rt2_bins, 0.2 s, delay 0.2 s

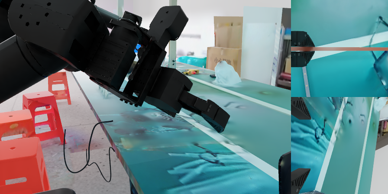R 366 -451 154, 74 30 -60, 37 -93 -1, 108. L 570 321 76, 17 -25 -95, -94 24 -23, 10. Camera 85 -878 340, 34 91 -26, 94 -35 0

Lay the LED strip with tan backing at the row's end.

0 128 128 128 128 128 128 0 113 193 124 124 134 195 255
